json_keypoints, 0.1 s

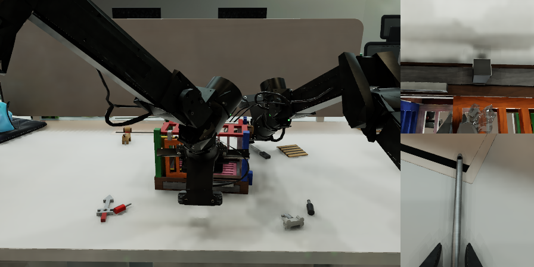R 679 -122 20, 75 30 -59, 38 -93 1, 22. L 398 5 57, 70 -9 -71, 11 99 -1, 8. Camera -228 17 343, 95 0 -32, 0 -100 0
{"right": {"points": [588.5, -158.0, 90.6, 670.7, -102.3, 20.1, 686.4, -140.8, 20.4]}, "left": {"points": [314.5, 15.5, 141.7, 399.9, 18.8, 56.4, 396.9, -8.8, 56.8]}}

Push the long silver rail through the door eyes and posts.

{"right": {"points": [589.0, -158.6, 80.5, 670.9, -103.0, 9.6, 686.6, -141.6, 9.8]}, "left": {"points": [314.5, 15.6, 141.7, 399.5, 14.9, 56.4, 397.3, -4.9, 56.7]}}
